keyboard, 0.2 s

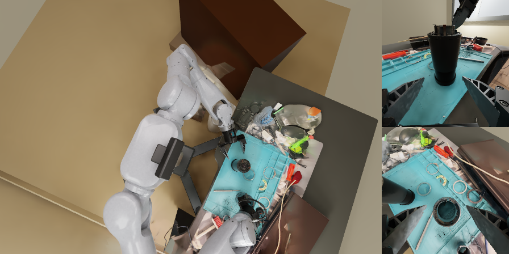R 278 912 -195, 46 87 19, 38 0 -93, 82. L 238 993 34, 35 38 -86, -93 0 -38, 83. Camera 1039, 0 98 19, 100 0 0

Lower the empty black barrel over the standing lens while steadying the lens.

R> a4 f17 s1 L> d4 f8 s18
